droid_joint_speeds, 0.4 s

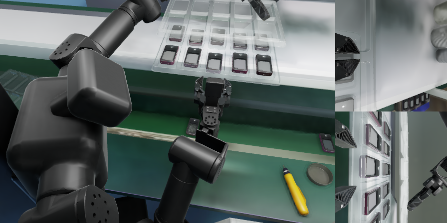R joints -27 -1 32 -129 -19 59 24, 423 213 469, 34 94 -9, 94 -34 0, 69. L joints -117 44 -81 -47 47 69 -48, 673 427 574, 67 -24 -71, -34 -94 0, 12. Camera 159 -400 1016, 11 67 -73, 99 -17 -1

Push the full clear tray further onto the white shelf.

[-0.16, -0.04, 0.12, 0.17, -0.25, -0.11, -0.25, 0.35, 0.00, 0.00, 0.00, 0.00, 0.00, 0.00, 0.00, 1.00]
